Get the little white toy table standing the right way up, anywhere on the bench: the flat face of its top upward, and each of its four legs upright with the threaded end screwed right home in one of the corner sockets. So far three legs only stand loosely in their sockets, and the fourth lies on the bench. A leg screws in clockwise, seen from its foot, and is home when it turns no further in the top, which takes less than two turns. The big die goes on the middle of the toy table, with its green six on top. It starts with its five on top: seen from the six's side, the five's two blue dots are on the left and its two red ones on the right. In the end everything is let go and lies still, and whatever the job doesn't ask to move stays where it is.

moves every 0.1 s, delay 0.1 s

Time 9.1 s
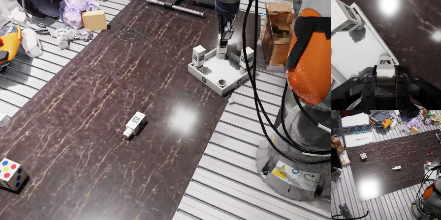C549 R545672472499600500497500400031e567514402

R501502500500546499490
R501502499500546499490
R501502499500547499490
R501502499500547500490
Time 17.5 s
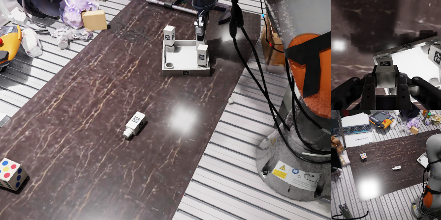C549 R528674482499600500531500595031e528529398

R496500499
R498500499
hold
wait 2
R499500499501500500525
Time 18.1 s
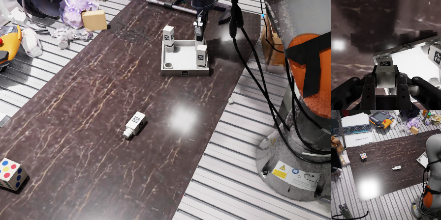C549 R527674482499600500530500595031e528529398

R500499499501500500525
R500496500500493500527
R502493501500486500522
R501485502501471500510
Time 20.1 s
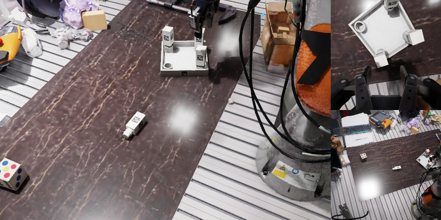C549 R526652457500600501448501414057e562508381

R501506492500481500500
R501504497500492500500
R501502498
hold
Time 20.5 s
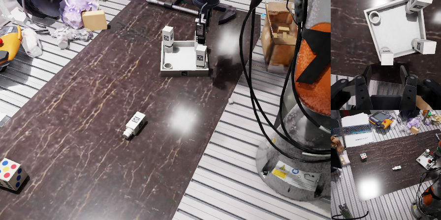C549 R526654454500600501471501404057e563507380

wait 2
R499508500
R499515500
R500525497
R500531497
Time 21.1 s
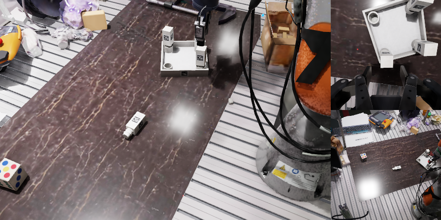C549 R525657454499600501471501404057e562508382

R501531497
R502527497
R502520498500499500490
R501516498500499500490
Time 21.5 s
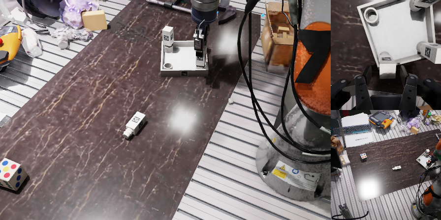C549 R525668454499600501471501404057e558510387

R501508498499500500460
R501504498499500499460
R501501500500500500460
R500500501500500500466
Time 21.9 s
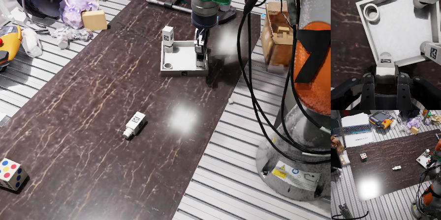C549 R526671454500600501471500404032e557511389

R500500500500500500469
R500500500500500500469
R500500500500500500469
R500500500500515500490
R500500500500530500490
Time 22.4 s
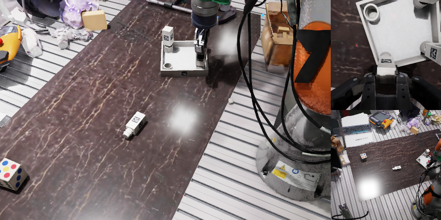C549 R525671454500600501466500406031e557511389

R500500500500543500490
R500501500500553500490
R501501500500555500490
R501501499500554500490
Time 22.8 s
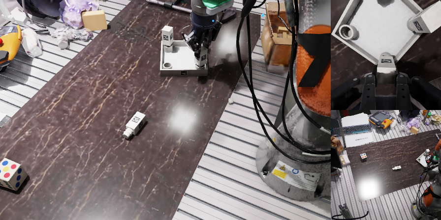C549 R525671454499600501414500450031e553512386

R501501498499554500490
R501502498499554500490
R502502500499555499490
R501501500500555499490
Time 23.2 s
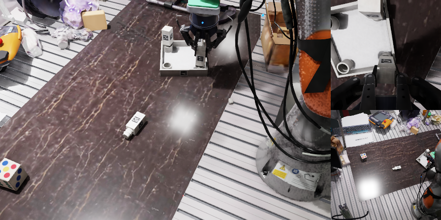C549 R525671454499600500405499532031e547513383

R500501500500554499490
R500501499500554500490
R502502500500555500490
R502502500500555500490
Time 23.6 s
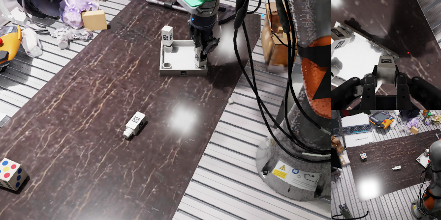C549 R525671454499600500452499588031e541515380

R502502499499545499490
R502502499499536499490
R501501500500519499525
R501500500501504499525
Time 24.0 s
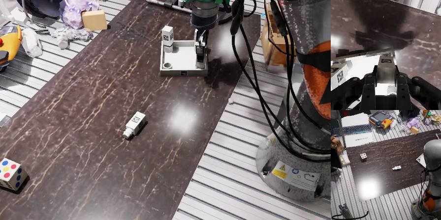C549 R525672453500600500523500597031e533518377

R500499500500494500525
R501500500500488500520
R500500500500469500508
R500500500500450500500
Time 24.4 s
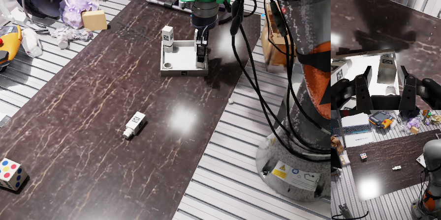C549 R526672453501600500507500600055e534517378

R499499499500446501500
R499499500500447501500
R499499499499447500500
R499499499500446500500
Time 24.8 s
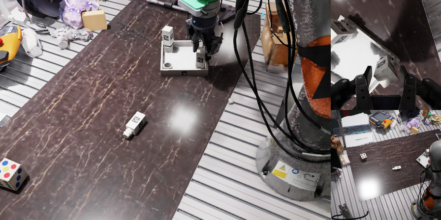C549 R526672453501600500432500573055e542514381

R498499501500446501500
R499499500500447501500
R499499500500447500500
R499499500500446500500
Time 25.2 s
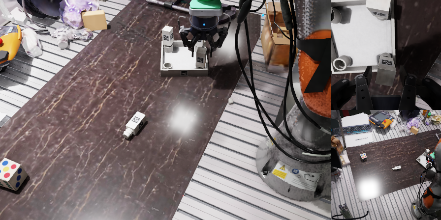C549 R526672454500600501400500499055e548513385

R499499500500446500500
R499499501500447500500
R499499501500446500500
R499499502500446501500
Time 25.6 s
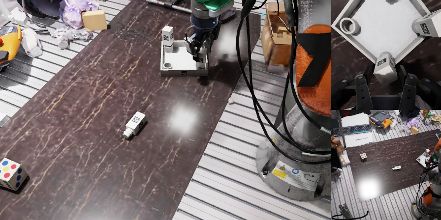C549 R526672453501600501427501432055e553512388

R499499501500447501500
R500499501500447500500
R499499501500446500500
R499499501500446500500
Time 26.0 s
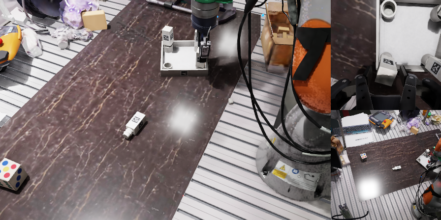C549 R526672454500600501512501401055e559511391

R500499501500447500500
R500499500500447500500
R500500500500446500490
R500500500500446500490
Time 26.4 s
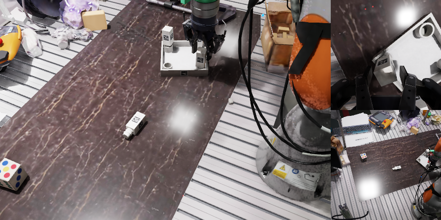C549 R525672454500600501575500434055e564511394

R500500499500471500460
R500500499499494500460
R501500499500500500460
R500500500500500500468
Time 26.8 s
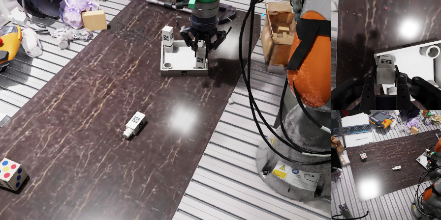C549 R525672454500600500597500476031e567512396

R500500500500500500469
R500500500500500500469
hold
R500500500500521500490
R500501500500543500490
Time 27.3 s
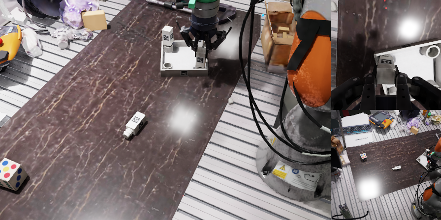C549 R525672454500600501597500476030e567512396

R500502500500548500490
R500502500500548500490
R501501500500548500490
R501501500500548500490
